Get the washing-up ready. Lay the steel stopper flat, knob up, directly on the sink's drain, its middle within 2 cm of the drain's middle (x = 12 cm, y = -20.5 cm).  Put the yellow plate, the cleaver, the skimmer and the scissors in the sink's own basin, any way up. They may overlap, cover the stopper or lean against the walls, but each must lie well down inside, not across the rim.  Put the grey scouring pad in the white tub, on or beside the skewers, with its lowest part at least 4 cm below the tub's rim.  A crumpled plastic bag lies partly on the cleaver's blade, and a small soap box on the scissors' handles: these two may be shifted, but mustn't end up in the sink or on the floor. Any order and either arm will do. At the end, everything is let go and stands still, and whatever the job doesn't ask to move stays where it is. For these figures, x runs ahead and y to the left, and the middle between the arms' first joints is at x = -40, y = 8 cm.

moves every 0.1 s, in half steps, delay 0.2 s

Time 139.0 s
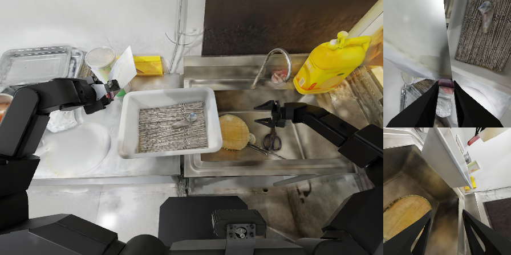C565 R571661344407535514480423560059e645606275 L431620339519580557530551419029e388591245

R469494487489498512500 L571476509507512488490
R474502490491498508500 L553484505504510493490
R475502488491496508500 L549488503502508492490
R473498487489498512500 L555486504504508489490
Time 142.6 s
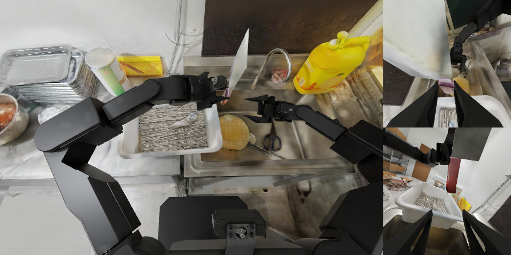C565 R551633336401484505512457589059e642606279 L532606330589539524508539408029e418593288

R485490494494496506500 L486518513
R486486497496498507500 L483524513
R485488494497496505500 L479522516
R487492495497496505500 L479520516
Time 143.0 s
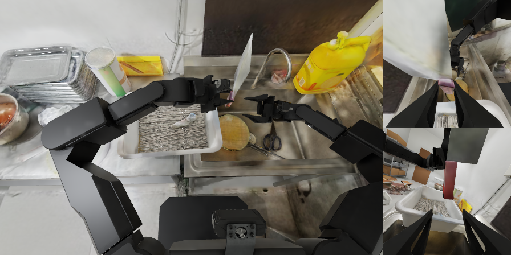C565 R550630336402481504512460591059e641606279 L534608329590537521506538408029e420595289

R486490497497496505500 L479520516
R484492496495496504500 L482522515
R487490495495496504500 L481524517
R489494496 L483520513
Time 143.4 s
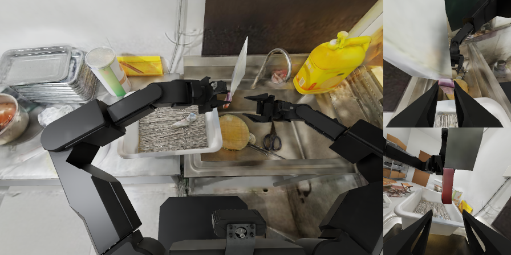C565 R550629335403478504512462592059e641606279 L532610330590537521506538408029e419596289

R489496496 L486514513
R489496496 L489510512
R489496496 L490510513
R489496499 L490510513
